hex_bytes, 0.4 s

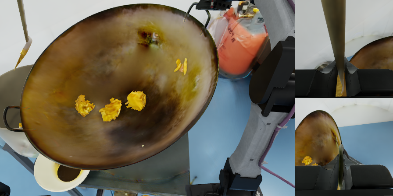R 184 321 663, -56 41 72, 83 34 45, 8. L -314 204 567, -13 10 99, 97 23 10, 12. Camera 1418, 3 77 64, 100 -4 0

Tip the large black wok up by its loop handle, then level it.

800800800800800800FFF80F80980080A80A80DFFF
